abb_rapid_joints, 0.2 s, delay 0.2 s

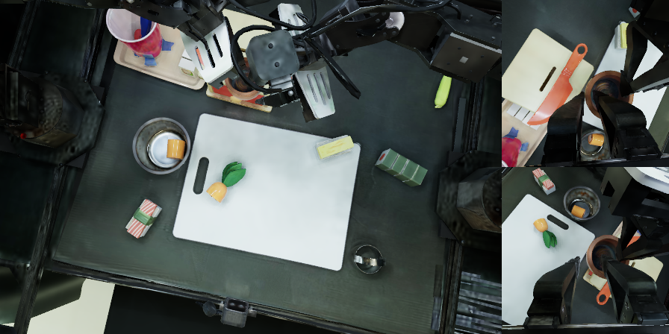R joints -18 6 1 30 51 -63, 71 36 226, -22 61 -76, 85 50 16, 26. L joints 18 -8 17 -3 51 -15, 117 75 211, 10 -49 -87, -85 -49 18, 10. Camera -107 12 704, 12 2 -99, 19 -98 0
T_ROB_R: MoveAbsJ [-18.2,5.7,1.1,29.5,50.9,-62.7], vmax, fine, tool0;
T_ROB_R: g_MoveTo 26.5;
T_ROB_L: MoveAbsJ [17.6,-8.4,16.6,-2.6,50.9,-15.2], vmax, fine, tool0;
T_ROB_L: g_MoveTo 10.2;

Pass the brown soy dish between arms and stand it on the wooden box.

T_ROB_R: MoveAbsJ [-17.6,7.4,1.0,30.0,49.5,-63.2], vmax, fine, tool0;
T_ROB_R: g_MoveTo 25.2;
T_ROB_L: g_MoveTo 0.0;
